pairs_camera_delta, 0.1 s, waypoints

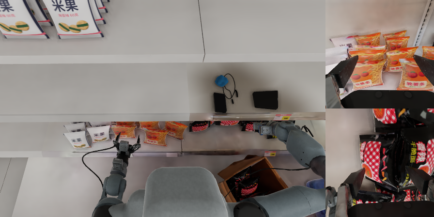R 590 91 1309, -2 -8 100, -3 -100 -8, 80. L -180 137 1153, 12 -71 69, 99 13 -4, 101. Camera 1323, -1 -45 -89

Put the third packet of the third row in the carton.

R: position x=+2 y=+14 z=+28 rotation rx=-2.5 ry=+0.0 rz=-0.5 grip=+1
